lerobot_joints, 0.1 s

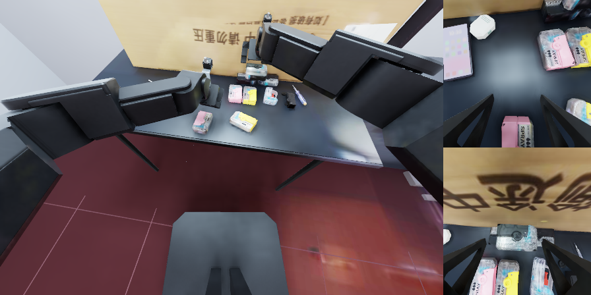R joints -73 13 76 -56 -73 -45 47, 814 -126 106, 65 -4 -76, -9 -100 -2, 99. L joints 62 -26 -82 95 67 53 -51, 648 73 49, 56 -16 -81, -27 -96 0, 79. Torso joints 120. Base. Camera 218 26 426, 50 -1 -87, 0 -100 1
{"right_j1.pos": -72.6, "right_j2.pos": 13.2, "right_j3.pos": 75.7, "right_j4.pos": -55.5, "right_j5.pos": -73.2, "right_j6.pos": -45.4, "right_j7.pos": 46.7, "right_grip.pos": 99, "left_j1.pos": 62.3, "left_j2.pos": -25.5, "left_j3.pos": -81.7, "left_j4.pos": 95.4, "left_j5.pos": 67.4, "left_j6.pos": 53.0, "left_j7.pos": -51.3, "left_grip.pos": 79, "t1.pos": 120.0, "forward.pos": 0.0, "left.pos": 0.0, "turn_left.pos": 0.0}

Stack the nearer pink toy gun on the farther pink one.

{"right_j1.pos": -72.7, "right_j2.pos": 19.8, "right_j3.pos": 76.1, "right_j4.pos": -65.4, "right_j5.pos": -73.1, "right_j6.pos": -46.0, "right_j7.pos": 48.6, "right_grip.pos": 100, "left_j1.pos": 62.3, "left_j2.pos": -25.5, "left_j3.pos": -81.7, "left_j4.pos": 95.4, "left_j5.pos": 67.4, "left_j6.pos": 53.0, "left_j7.pos": -51.3, "left_grip.pos": 80, "t1.pos": 120.0, "forward.pos": 0.0, "left.pos": 0.0, "turn_left.pos": 0.1}
